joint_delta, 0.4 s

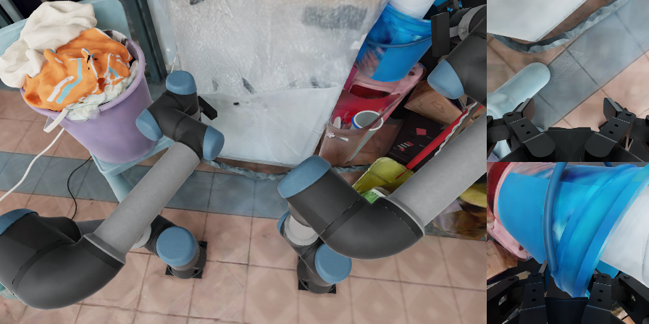R joints -227 -99 78 -115 -56 -142, 552 -438 662, 82 -5 -58, 55 37 75, 36. L joints -205 -116 116 -90 -89 17, 334 245 306, -1 1 -100, -66 -75 0, 85. Camera -183 33 1089, 51 3 -86, 10 -99 2

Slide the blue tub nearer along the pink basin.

R500512454533500500464
